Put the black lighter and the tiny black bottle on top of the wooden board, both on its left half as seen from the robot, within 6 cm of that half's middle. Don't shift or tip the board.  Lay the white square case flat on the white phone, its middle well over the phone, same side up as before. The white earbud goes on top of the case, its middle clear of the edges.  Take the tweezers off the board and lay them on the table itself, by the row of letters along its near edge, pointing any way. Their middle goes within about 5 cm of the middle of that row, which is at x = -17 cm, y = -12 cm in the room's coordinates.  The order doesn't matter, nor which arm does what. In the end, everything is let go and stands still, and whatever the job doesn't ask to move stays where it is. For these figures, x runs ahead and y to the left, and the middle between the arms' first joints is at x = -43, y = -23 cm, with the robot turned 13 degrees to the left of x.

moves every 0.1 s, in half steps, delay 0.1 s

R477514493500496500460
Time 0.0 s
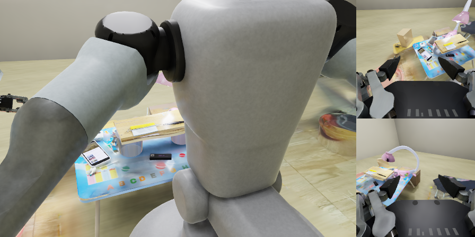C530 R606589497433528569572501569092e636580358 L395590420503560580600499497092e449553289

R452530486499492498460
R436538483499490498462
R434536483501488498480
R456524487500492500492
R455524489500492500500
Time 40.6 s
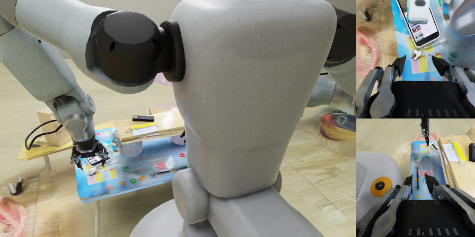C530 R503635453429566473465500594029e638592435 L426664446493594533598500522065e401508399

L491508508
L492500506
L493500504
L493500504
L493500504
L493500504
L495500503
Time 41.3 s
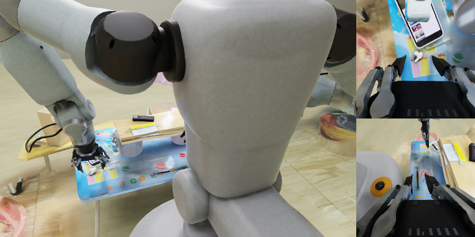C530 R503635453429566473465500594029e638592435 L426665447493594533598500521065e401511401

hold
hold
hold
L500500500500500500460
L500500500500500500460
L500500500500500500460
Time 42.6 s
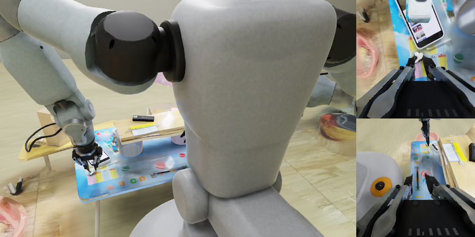C530 R503635453429566473465500594029e638592435 L425665447492594533598501521019e401510401

L505480497
L511480493
L511476493
L510470495
L511472493
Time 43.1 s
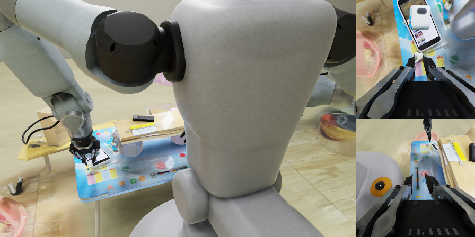C530 R503635453429566473465500594029e638592435 L424659448492594533598501521019e402505398

L511472493
L512470495
L510480495
L512492495
L511500493
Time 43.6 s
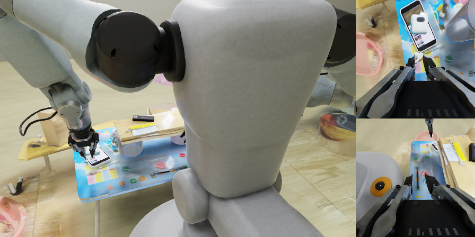C530 R503635453429566473465500594029e638592435 L424652448492594533598501521019e403500394

L511500493
L509500492
L511502493
L510502495
L510502495
L510502495
L510500495
L510500495
L507502496
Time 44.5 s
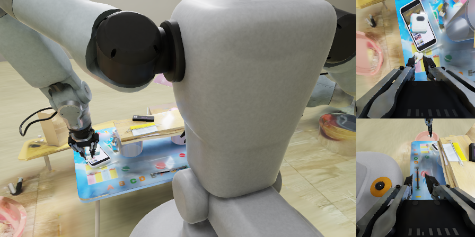C530 R503635453429566473465500594029e638592435 L424652447492594533598501521019e403500394

L507500496
L507500496
L507500498
L505500497
L505500497
L505500497
L505500497
L505500497
L505500497
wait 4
L487506531499500502490e500508515
L464512602499502504490e503526540
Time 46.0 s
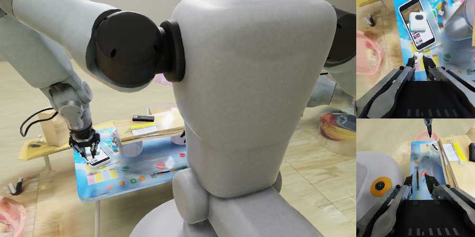C530 R503635453429566473465500594029e638592435 L426653447493594532598500521019e403500394

L448508668503500503490e505542560
L457498658506498502490e504538551
L474498582e503520526
L486500525
L493502502
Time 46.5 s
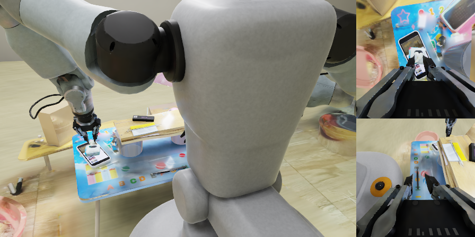C530 R503635453429566473465500594029e638592435 L420654473493594533598500520019e404507403

L494502505
L494500505
L494500505
L493500504
L493500504
L494500505
L493500504
L493500504
L493500504
L493500504
L494500505
L495500503
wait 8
L500508500e499506504
L499522502e498518508
L499524502e497520510
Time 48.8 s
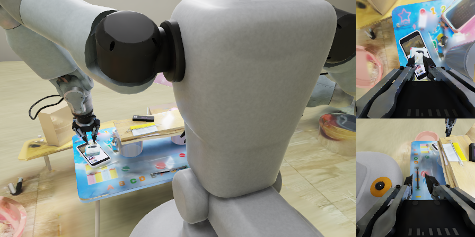C530 R503635453429566473465500594029e638592435 L419655473492594533598501521019e404507403

L499512502e499510504
hold
L503498505
hold
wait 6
L500500500500500500532
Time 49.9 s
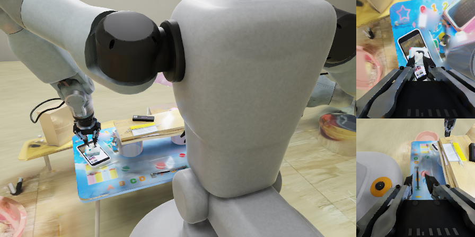C530 R503635453429566473465500594029e638592435 L419658473492594533598501520019e403510405

L500500500500500500532
L500500500500500500526
L500500500500500500509
hold
hold
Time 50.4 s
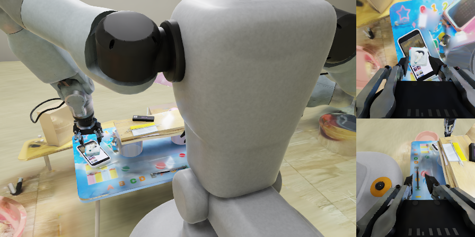C530 R503635453429566473465500594029e638592435 L419658473492594533598501520049e403509404

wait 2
L500488500
L500476500
L501468498
L507472492
L507472492
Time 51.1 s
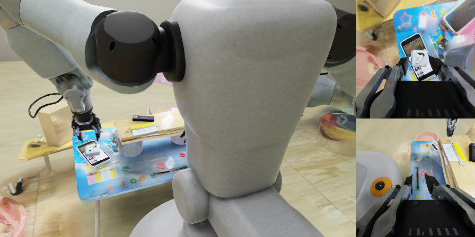C530 R503635453429566473465500594029e638592435 L418652474492594533598501521049e403507402

L509482492
L508494494
L507502492
L507502492
L507502492
L507502492
L507502492
L507502492
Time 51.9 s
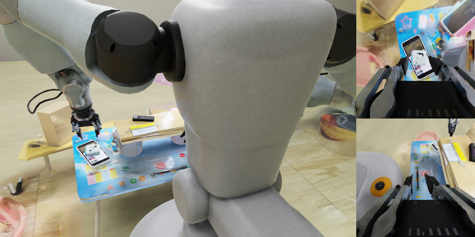C530 R503635453429566473465500594029e638592435 L418650474492594533598501521049e403505401

L506500495
L502500499
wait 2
L500500506502502501500e499500502
L498498520506510502500e502500507
L499498539510520501500e506498514
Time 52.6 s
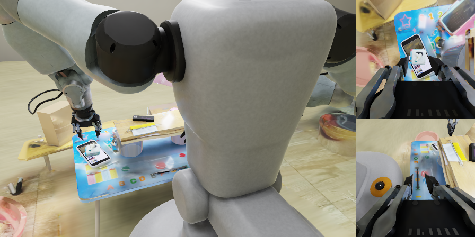C530 R503635453429566473465500594029e638592435 L420650475493593535599500517049e404505401

L494496557513530504500e510498524
L494496563517540505500e512500529
L502498557515548505500e516500532
L506504542510554507500e517500534
L513506527507560506500e520500537
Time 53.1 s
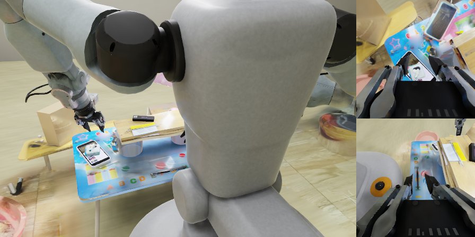C530 R503635453429566473465500594029e638592435 L422649487506589546598502482049e406504407

L513512504500562506500e520502537
L507518483493562508500e519502535
L501522467489560507500e519504533
L491520460487552509500e519504528
L483518458485542508500e516502524
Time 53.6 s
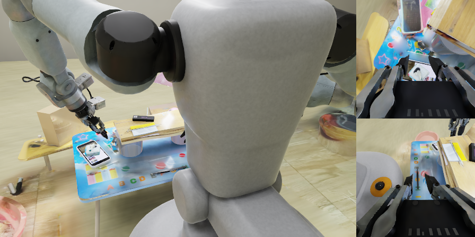C530 R503635453429566473465500594029e638592435 L428653482526591532573504432049e411505415

L485512466488532507500e511502518
L485508481493518504500e507502511
L491502495498506501500e503500505
L493500502
L495500503
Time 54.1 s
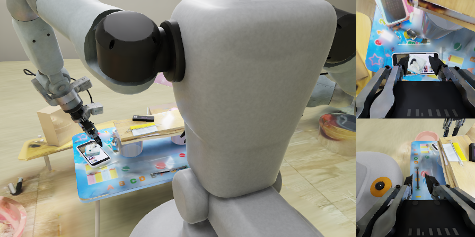C530 R503635453429566473465500594029e638592435 L426655476528594520558500419049e413505418

L495500503
L496500505
L497500503
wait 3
L507498512502510501500e504504507
L525496541505536497500e511520526
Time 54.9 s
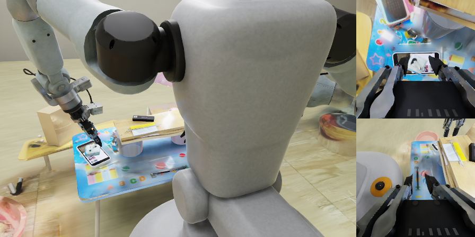C530 R503635453429566473465500594029e638592435 L425656476528594520557500418049e414506419

L545496566507566496500e521540548
L544500571506582500500e529554559
L530506559501582502500e531560557
L514508544498568506500e528556548
L498506529500542506500e519536528
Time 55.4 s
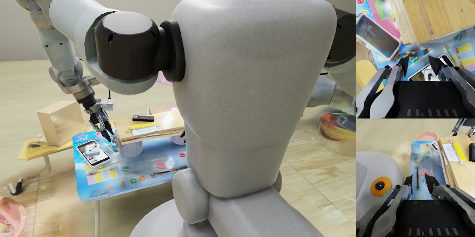C530 R503635453429566473465500594029e638592435 L436656487536593499497500400049e419516430

L497500518501516502500e507514511
L498500508
hold
hold
hold
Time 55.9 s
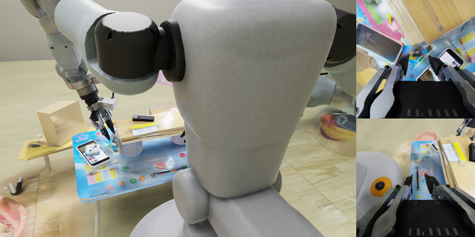C530 R503635453429566473465500594029e638592435 L435657490534594495484500401049e421521433

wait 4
L504518501e503514505
L509552505e506542514
L513562504e508550517
L506534502e505528510
L498506506
L496498505
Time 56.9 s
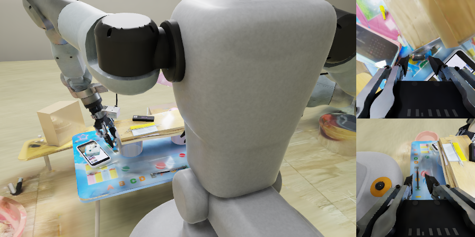C530 R503635453429566473465500594029e638592435 L437666490534594494484500401049e422527435

hold
hold
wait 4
L500500500500500500461
L500500500500500500461
L500500500500500500471
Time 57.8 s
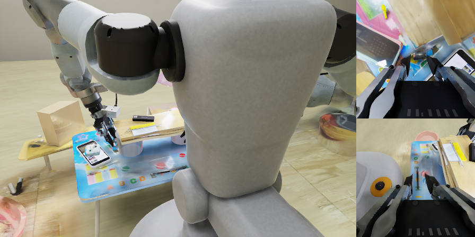C530 R503635453429566473465500594029e638592435 L437665490534594495484500401035e422527435

L500500500500500500483
L500500500500500500483
L500500500500500500483
L498488499
L496476501
L496470499
L500474494
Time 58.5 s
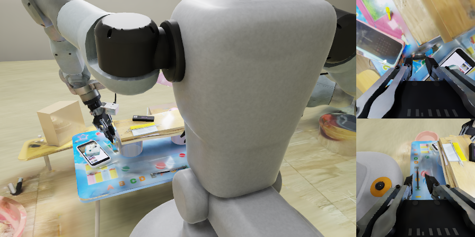C530 R503635453429566473465500594029e638592435 L436662492533594496484501401029e422525435

L500474492
L498476491e484488483
L500488494e486496485
L506498495
L506502493
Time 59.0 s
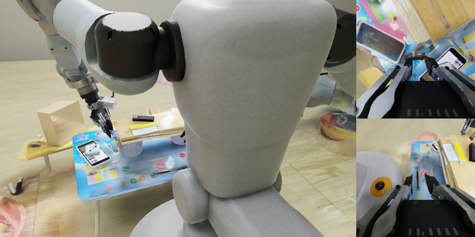C530 R503635453429566473465500594029e638592435 L435657492533594496484501401029e420521432

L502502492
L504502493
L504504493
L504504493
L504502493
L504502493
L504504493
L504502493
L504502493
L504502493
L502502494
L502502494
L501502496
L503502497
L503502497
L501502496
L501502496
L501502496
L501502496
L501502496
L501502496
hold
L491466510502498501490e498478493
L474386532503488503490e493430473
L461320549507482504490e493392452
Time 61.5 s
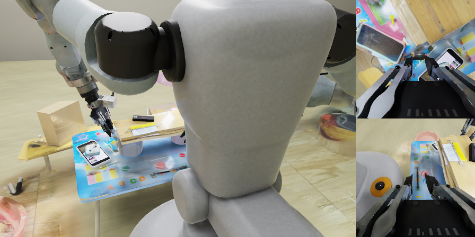C530 R503635453429566473465500594029e638592435 L433648492533594496488500401024e419517430

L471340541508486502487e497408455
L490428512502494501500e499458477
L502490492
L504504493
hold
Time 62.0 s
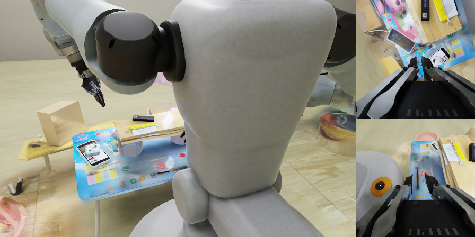C530 R503635453429566473465500594029e638592435 L429628498532595501494503400011e419505425

hold
hold
L505512497499502498530
L509524498499504496530
L506528502499506496522
L504526507501506496507
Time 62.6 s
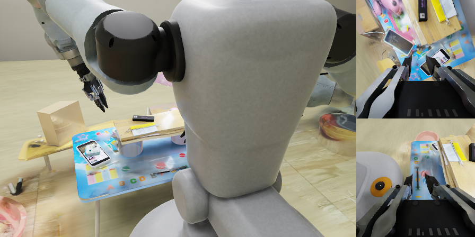C530 R503635453429566473465500594029e638592435 L431631496534594499492502400037e418507426

L502520507501506498500
L503520505501504498500
L505520506501506498500
L505526504499506496500
L507526506499506496500e495536509
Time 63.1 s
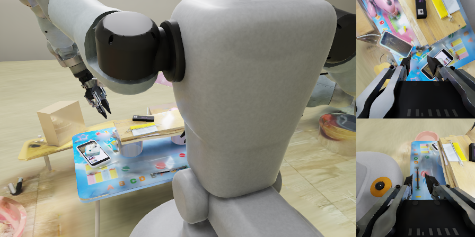C530 R503635453429566473465500594029e638592435 L433638496537593496486502401040e419513428

L505526506499506498500
L505524506501506496500
L503524505501506496500
L505524506501506496500
L504516507e496530501
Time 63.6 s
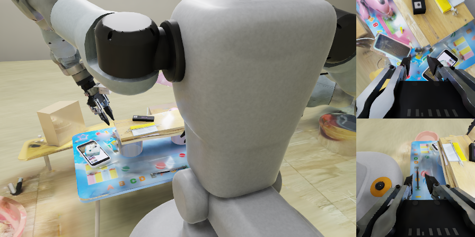C530 R503635453429566473465500594029e638592435 L435645495541591493480501402040e418522431

L505514506501502498500e492530498
L505514504499502498500
L504518501499504498500
L505514504501504498500
L505512504501504498500
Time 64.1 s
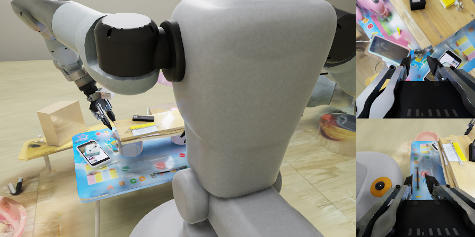C530 R503635453429566473465500594029e638592435 L437649494543590490477500403040e418528431

L505510506e493526496
L505510506501502498500e490528493
L505508506
L499508504501502498500
L499508504
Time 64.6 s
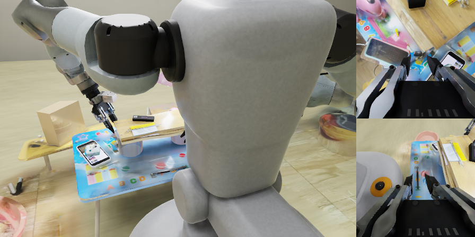C530 R503635453429566473465500594029e638592435 L439652494545589488474500403040e417532431

L501508504
L503506505502502499500
L503506503e495520494
L503508505500502500500e495524494
L503506505
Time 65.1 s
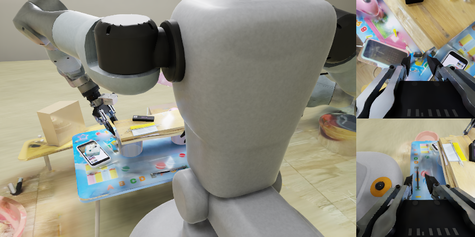C530 R503635453429566473465500594029e638592435 L440655493545588487472500404040e417536431

L501506504501502498500
L501506504
L501508504
L503506505500502500500
L500504506
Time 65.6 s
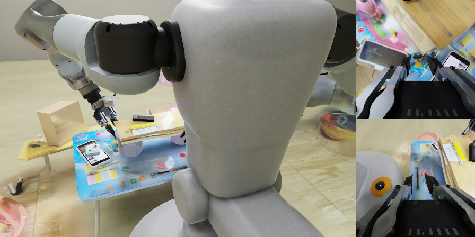C530 R503635453429566473465500594029e638592435 L441657493546588486471500404040e417538431

L498500506e497510497
L496498505e493508494
L498498506
L499500504
L497500503
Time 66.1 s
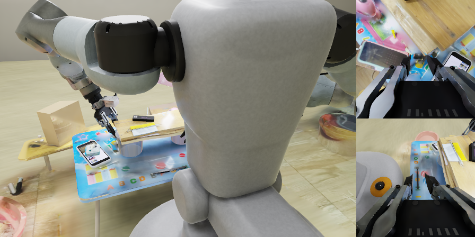C530 R503635453429566473465500594029e638592435 L442657493546588485470500405040e417540431

L497500503
L497498503
L497498503
L497498503
L497498503
L497498503
L497498503
L499506502
L501512502
L504516499502502501500
L504516499
L506514495
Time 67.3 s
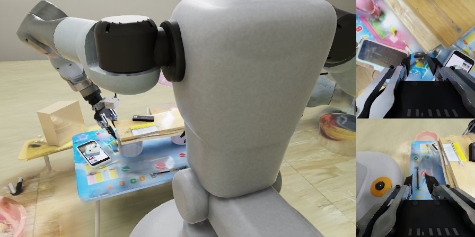C530 R503635453429566473465500594029e638592435 L441659494545588486470501405040e417541431

L507514496
L505512497
L504512499500502500500
L502512499
L502512499499502502500
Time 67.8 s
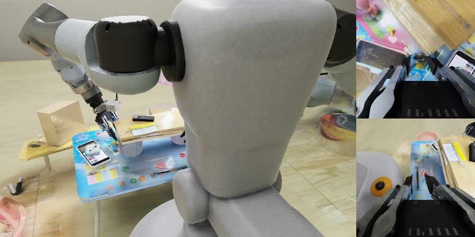C530 R503635453429566473465500594029e638592435 L442661493546588486469501405040e418543432

L502510499e497514495
L504510499e497516495
L504510499
L501512498500502500500
L502512501
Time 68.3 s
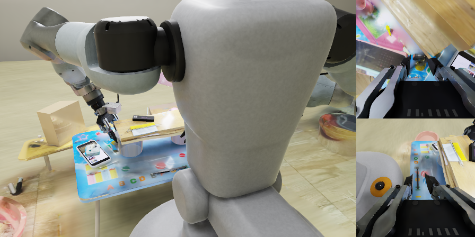C530 R503635453429566473465500594029e638592435 L443664492545588485468500405040e418545431

L504508501
L502504501
hold
hold
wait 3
L502500501500500500480
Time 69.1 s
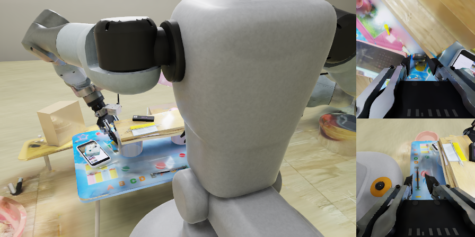C530 R503635453429566473465500594029e638592435 L443665493545588485467500406040e418546432

L502500501500500500480
L500500500500500500486
L500500500500500500493
L500500500500500500493
L500500500500500500493
L494492505
L488484511
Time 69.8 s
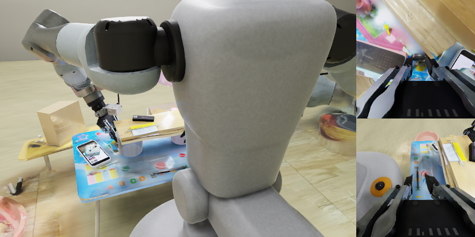C530 R503635453429566473465500594029e638592435 L443665493545588485467500406029e418546432

L485478516
L487478517
L487476517
L487472515
L487470517
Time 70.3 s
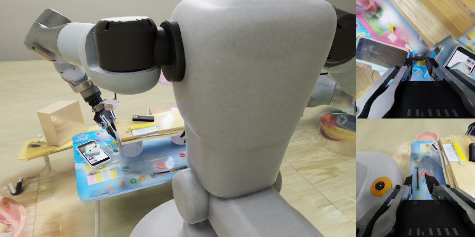C530 R503635453429566473465500594029e638592435 L440661495545588484467500406029e419546433

L487470515
L487472515
L487472515
L492482512
L495480509
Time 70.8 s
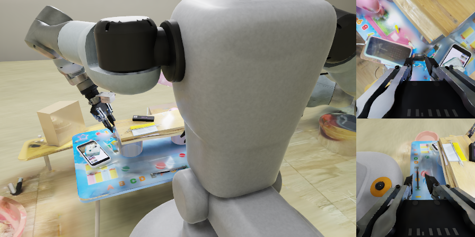C530 R503635453429566473465500594029e638592435 L436654498544588485467500406029e420544433

L496472505
L496466507
L496468505
L499470502
L499468504
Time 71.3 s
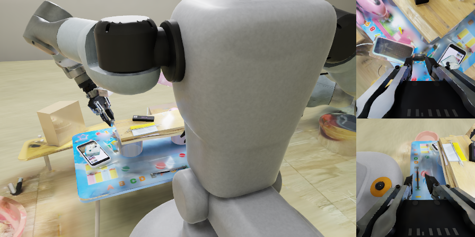C530 R503635453429566473465500594029e638592435 L435648500544588485467500406029e419541433

L497468503
L499470502
L500478500
L499476502
L500474500
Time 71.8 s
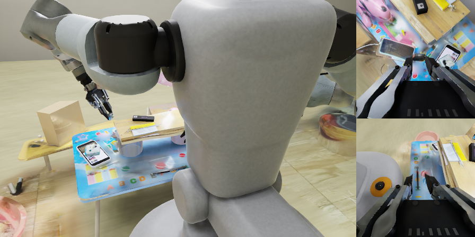C530 R503635453429566473465500594029e638592435 L434642501544588485467500405029e419538433

L499468504
L497468503
L499468502
L499468502
L499468504
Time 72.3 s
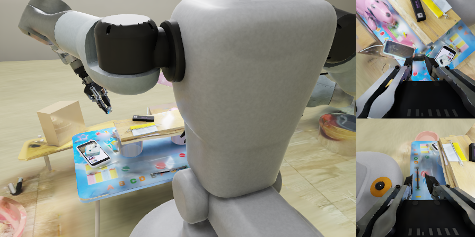C530 R503635453429566473465500594029e638592435 L432634502544588485467500405029e418535433

L499468504e504476501
L499478502e503478503
L496490501
hold
hold
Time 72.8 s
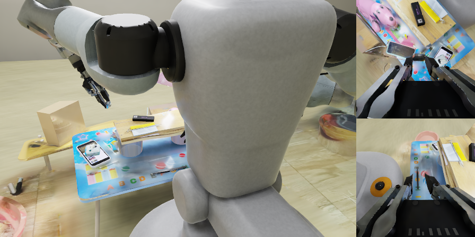C530 R503635453429566473465500594029e638592435 L432630503545588485467500405029e419532433

hold
L506498495e497492497
L517502484499504502490e491484489
L535510467498508501490e481476480
L555514449498512501490e475470472
L564514438499514502490e471464464
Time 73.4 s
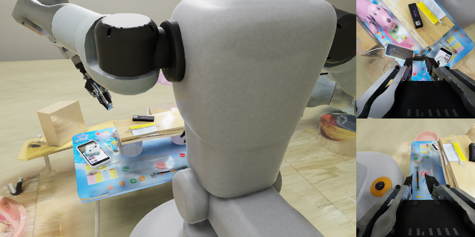C530 R503635453429566473465500594029e638592435 L437632498542589484464500407029e416528429

L574510428502516501490e470460460
L575510424502518501490e474464461
L572506427502518499490e477470464
L562504439504514499490e482476470
L540502458502508499490e487484480
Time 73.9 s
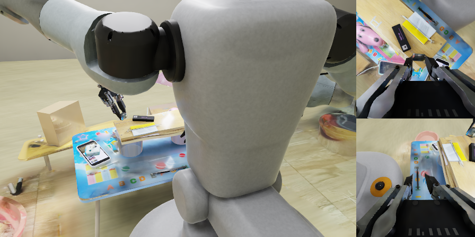C530 R503635453429566473465500594029e638592435 L451634485538591482454502411029e411521422

L521500477e495494490
L505500491
L501498496
L503498497
L503500497
L503500497
L503500497
L503500497
L503500497
L503500497
hold
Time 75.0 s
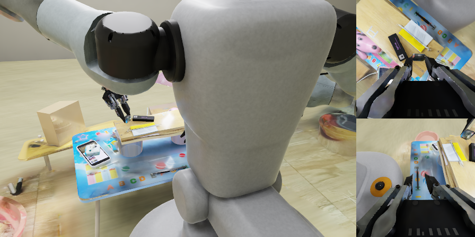C530 R503635453429566473465500594029e638592435 L454634481538591482451503413029e409519420

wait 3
L500506500e500504500
L500520500e499514504
L500526500e499518504
L498516501e499510502
L496502507
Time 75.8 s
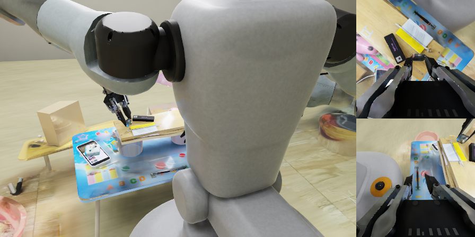C530 R503635453429566473465500594029e638592435 L455637480538590481451503413029e409521420

L496498507
L496498507
L496498507
L496498507
L496498507
L496500507
L497500503
hold
